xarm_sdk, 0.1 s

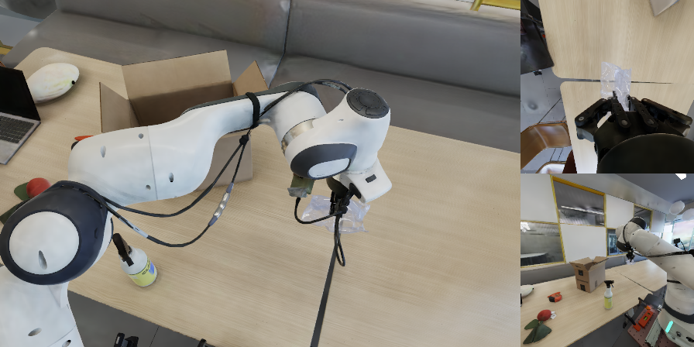R 515 -371 292, 1 -2 -100, 98 -18 1, 21. Camera 96 -232 1028, 56 5 -83, 10 -100 0
arm.set_servo_cartesian([515.2, -370.8, 291.5, 179.3, 0.9, 79.6])
arm.set_gripper_position(203)

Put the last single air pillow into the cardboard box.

arm.set_servo_cartesian([556.0, -303.1, 352.0, 180.0, -0.1, 84.1])
arm.set_gripper_position(0)
